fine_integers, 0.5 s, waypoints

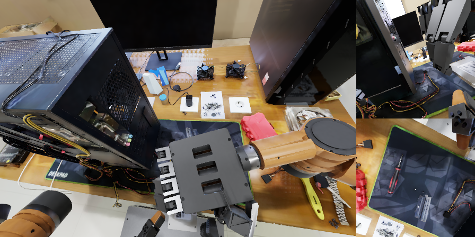R 299 -100 112, 0 4 -100, -29 -96 -4, 63, tips -93 -70 152, -122 -146 149, -87 -153 152, -37 -90 43, -19 -109 35. L 229 -72 113, 87 0 -50, 18 -93 32, 95, tips -96 64 157, -135 163 150, -112 184 148, -37 90 43, -19 109 35. Camera 283 -124 499, 51 17 -84, 12 -98 -12
29861,-9950,11207,-30680,4544,29,6321,-9279,-6991,15214,-12241,-14621,14943,-8694,-15302,15193,-3710,-9024,4271,-1880,-10885,3521,22915,-7233,11331,25232,4776,14534,9524,-9603,6351,15746,-13512,16297,15032,-11166,18446,14796,-3680,9047,4288,-1860,10904,3466

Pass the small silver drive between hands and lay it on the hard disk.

29891,-9946,11199,-30693,4744,51,6183,-9496,-6978,15246,-12248,-14629,14942,-8748,-15369,15190,-3702,-9019,4286,-1900,-10902,3495,23082,-8036,11284,25209,4770,14565,5992,-9626,6902,15336,-11933,14417,15092,-8631,15315,15182,-3720,9075,4225,-1878,10917,3436
